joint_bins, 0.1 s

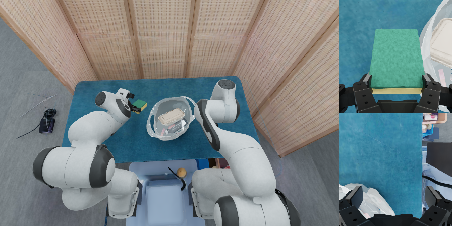R joints 0 -39 0 -155 0 113 45, 322 -253 286, -5 0 -100, -100 0 5, 85. L joints -5 -17 0 -157 -48 157 16, 455 197 206, 36 -33 -87, -43 -89 16, 57. Camera -134 -8 1198, 49 -1 -87, 0 -100 2

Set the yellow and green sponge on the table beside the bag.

128 128 128 128 128 128 128 255 128 140 137 135 109 119 167 52
